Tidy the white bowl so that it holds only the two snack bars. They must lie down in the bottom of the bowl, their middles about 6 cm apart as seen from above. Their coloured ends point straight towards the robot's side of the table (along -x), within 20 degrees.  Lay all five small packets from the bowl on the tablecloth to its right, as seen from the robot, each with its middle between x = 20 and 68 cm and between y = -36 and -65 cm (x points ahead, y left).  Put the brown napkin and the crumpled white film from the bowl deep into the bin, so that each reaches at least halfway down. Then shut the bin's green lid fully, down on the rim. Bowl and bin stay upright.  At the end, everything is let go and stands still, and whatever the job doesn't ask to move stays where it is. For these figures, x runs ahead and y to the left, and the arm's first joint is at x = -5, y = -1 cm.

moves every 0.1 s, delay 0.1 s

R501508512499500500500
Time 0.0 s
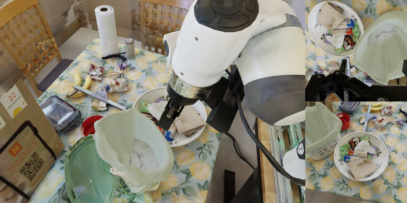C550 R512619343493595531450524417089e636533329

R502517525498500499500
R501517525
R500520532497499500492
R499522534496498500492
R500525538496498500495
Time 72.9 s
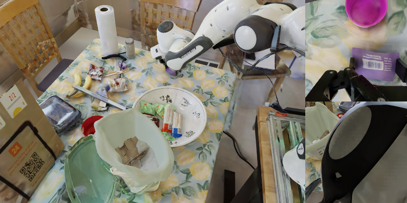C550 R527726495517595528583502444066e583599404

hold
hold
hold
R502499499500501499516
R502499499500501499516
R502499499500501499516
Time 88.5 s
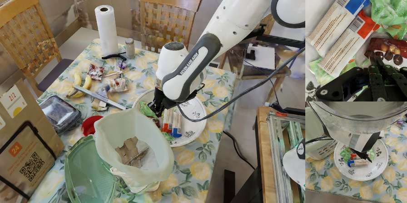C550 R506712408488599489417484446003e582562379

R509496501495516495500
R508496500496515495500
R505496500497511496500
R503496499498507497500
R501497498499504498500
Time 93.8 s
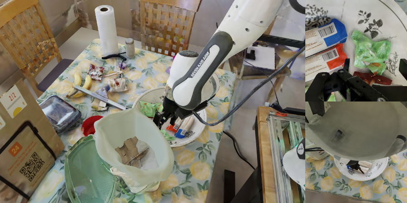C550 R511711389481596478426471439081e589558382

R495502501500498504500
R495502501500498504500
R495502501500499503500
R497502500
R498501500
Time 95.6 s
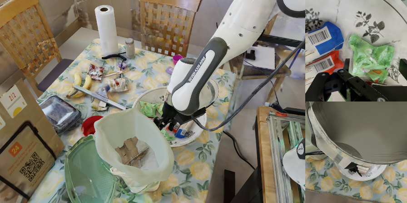C550 R510718386477594475426467441081e587564387

R496511500501502498500
R496512500501502498500
R497510501501502498500
R497508502501502498500
R498506502501502498500
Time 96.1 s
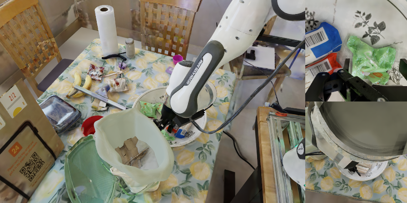C550 R509721386477594475426467442081e585566388

R498505502501502498500
R499504502502502498500
R499504502502502498500
R499503501
hold
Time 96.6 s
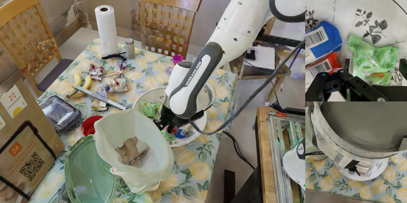C550 R508722386478595476425468442081e584567387

hold
R501500502
R501500502
hold
hold
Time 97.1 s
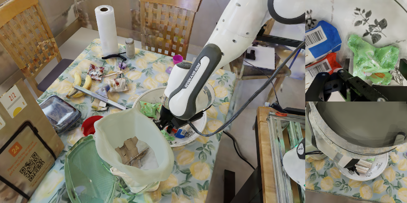C550 R508722386479595477424469443081e583567386

hold
hold
R501499500499500500477
R501499500499500500477
R501499500499500500481
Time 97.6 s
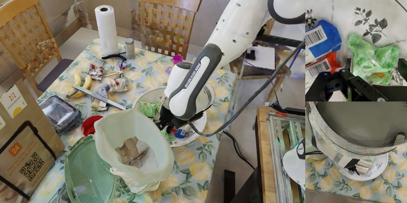C550 R508722386479595477424469442073e583567387

R502500499499500500489
R502501497499500500492
R502501497499500500493
R502501496499500500495
R502504492
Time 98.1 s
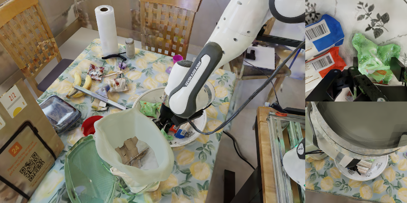C550 R508721388478595478424469443058e584567387

R502503491
R502503492
R502503492
R501502494
R501502495
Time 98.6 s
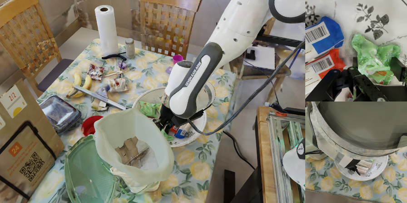C550 R508721387478595477424469443058e584567387

R501502497
R501502498
R501502498
R501502498
R501502498
R501502498
R501502498
R501502498
R501502498
R501502498
R501502499
R501502499
R501502499
R501502499
R504488503500499500513
R507474506500499500513
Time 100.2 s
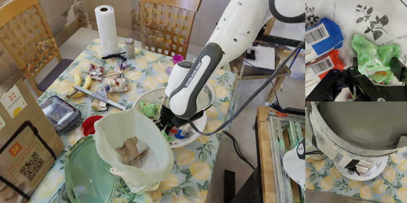C550 R508721387478595477424468443060e584566387

R507468520503494500510
R506463539507489500500
R506464545508488500500
R504471553510485500500
R501478558512482500500
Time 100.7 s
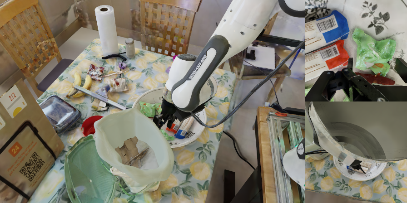C550 R510715391480595477430470436071e588563387

R499484550511485500500
R497487552511483500500
R495488552511482499500
R494488547510484499500
R492489545509485499500
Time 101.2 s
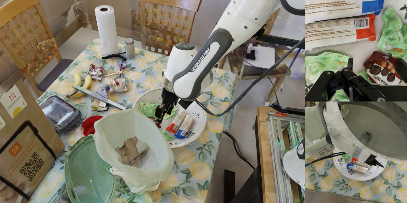C550 R511713405484597484444478420071e590562387

R492490541508487499500
R492492539508488499500
R492492537507489499500
R493493533506491499500
R493492530506492500500
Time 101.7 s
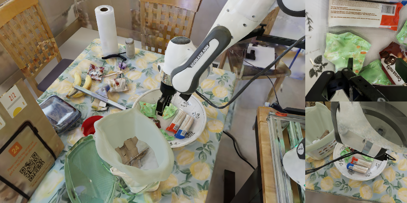C550 R511712415488599488456484412071e589563388

R493492528506493500500
R493491527505493499500
R493491526505494499500
R493491527505494499500
R494491524505495500500
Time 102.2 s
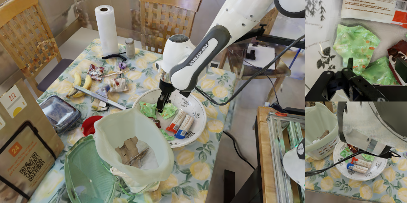C550 R511712419489599490462486408071e589564389

R495491521504496500500
R495491519504497500500
R495490518504498500500
R495490518503498500500
R495490518503498500500
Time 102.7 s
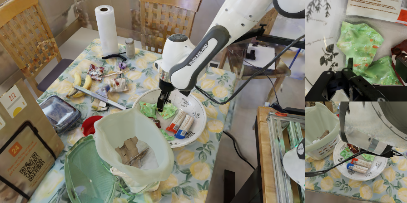C550 R510712421489599491465488407071e589564389

R496491514503499499500
R497493509
R499495503
R501496499
R502497499
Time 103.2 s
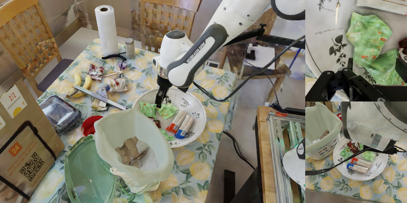C550 R509711425490599494466491406071e588564388

R503497499
R503498499
R502499498
R502499498
R502500497
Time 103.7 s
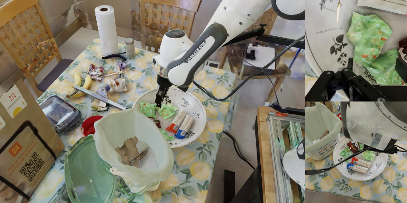C550 R509710425490599494466491406071e588564388

R502500497
R501500498
hold
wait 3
R499505500504502505500
R500510500508505508500
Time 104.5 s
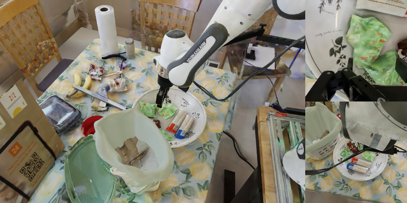C550 R509710425490599494466491407071e588564387

R501514499511507511500
R502517498513507511500
R500516498514507511500
R498516499514507512500
R495517499510504508500
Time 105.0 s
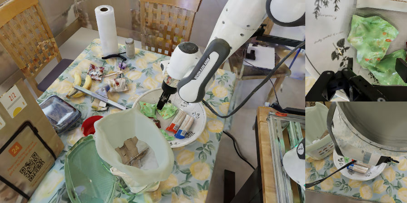C550 R510714425478597510458500409071e583564383

R494519500506502505500
R493519503502501503500
R493518506
R493515506
R491516506
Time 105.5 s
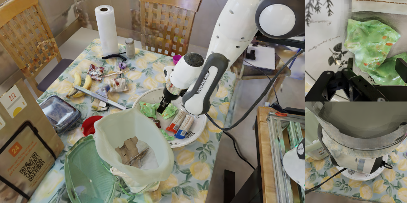C550 R510717424474595517455503411071e577567379

R490517505
R490519505
R491517505
R492515505
R492513504
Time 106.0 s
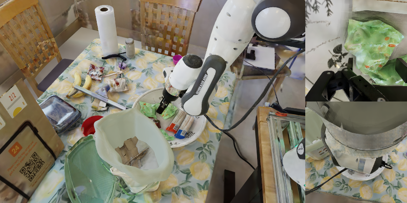C550 R509720425474595517455503411071e576569380

R492511504
R493510503
R493510503
R494509503
R496508502
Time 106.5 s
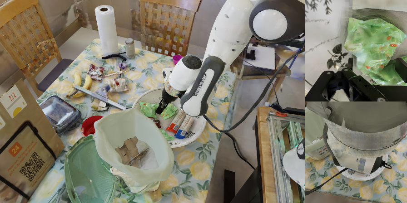C550 R508721426473595517454503411071e575571381

R497504501
hold
hold
R501498500
R501498500
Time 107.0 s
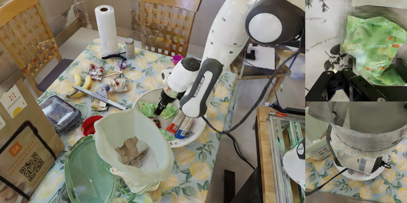C550 R507723426472594517455503411071e574573382

R502498499
R501498499
R501498499
R501498499
R501498499
R501498499
R501498498500500499476
R501498498500500499476
R501498498500500499479
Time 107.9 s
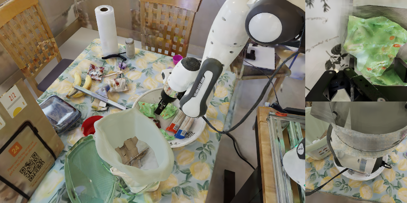C550 R507723426472594517455503411063e574573382

R501499498500500499488
R501500498500500499491
R502500498500500499493
R502500498500500499493
R502500499500500499493
